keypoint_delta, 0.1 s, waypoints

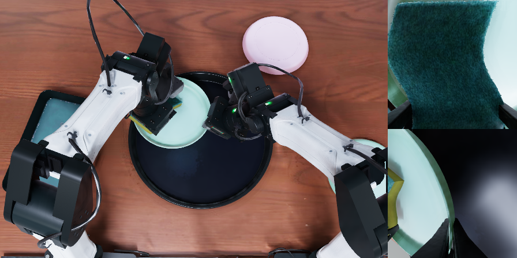R 45 810 298, -56 81 16, 77 58 -26, 5. L -85 787 307, 4 100 7, 77 1 -64, 62. Camera 890, 1 94 33, 100 -2 0

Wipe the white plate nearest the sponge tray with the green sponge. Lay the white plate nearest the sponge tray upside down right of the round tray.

R499499499504503499496497502 L505485497463501522521501471
